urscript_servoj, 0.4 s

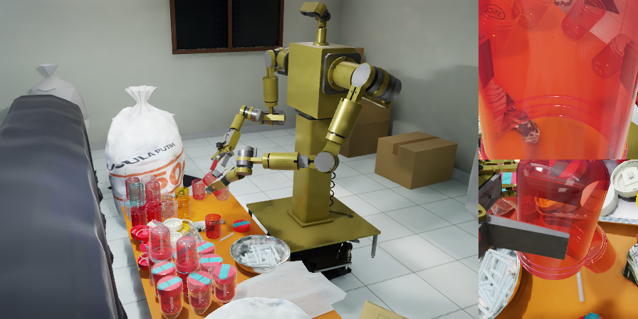R joints -95 86 -147 114 -13 -54 -131, 468 -44 301, 57 58 -58, 34 -81 -48, 81. L joints -114 -87 134 -68 -74 48 39, 498 -9 243, 9 -87 -48, -82 -34 45, 69. Camera 989 1675 997, -32 -88 -34, -94 34 0
servoj([-1.6569, 1.5015, -2.5695, 1.9945, -0.2345, -0.9507, -2.2896]) # right
rq_move(5) # right
servoj([-1.9854, -1.5213, 2.3432, -1.1865, -1.3002, 0.8369, 0.6836]) # left
rq_move(43) # left

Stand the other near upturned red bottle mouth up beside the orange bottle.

servoj([-1.5201, 1.4841, -2.5684, 1.9904, -0.0418, -1.0736, -2.3083]) # right
rq_move(0) # right
servoj([-1.9832, -1.5168, 2.3506, -1.1924, -1.3002, 0.8228, -0.1576]) # left
rq_move(61) # left
